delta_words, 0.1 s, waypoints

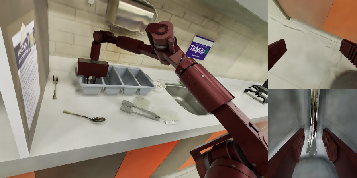R -136 463 680, -1 100 3, 92 -1 38, 29. L -491 930 -125, -38 85 37, 70 0 72, 92. Base. Head -49 40. Camera 491, 16 51 84, 95 -30 0

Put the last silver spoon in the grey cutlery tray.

R up 15 tipaway 0 close 1 L right 0 tipaway 0 B500500500 E502500
